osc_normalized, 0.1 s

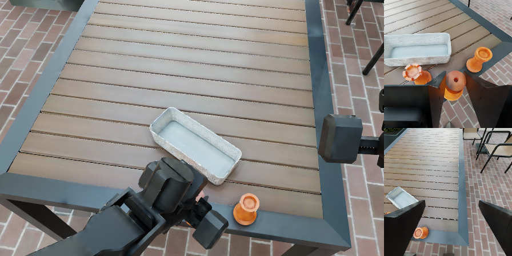R 351 -244 341, 77 1 -64, 1 -100 0, 86. L 306 11 133, 56 -44 -70, -62 -79 0, 24. Camera 74 7 728, 55 4 -83, 7 -100 0

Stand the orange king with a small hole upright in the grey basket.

[0.000, -0.001, -0.002, 0.000, 0.000, 0.000, -1.00, 0.000, 0.001, 0.038, 0.000, 0.000, 0.000, 0.74]
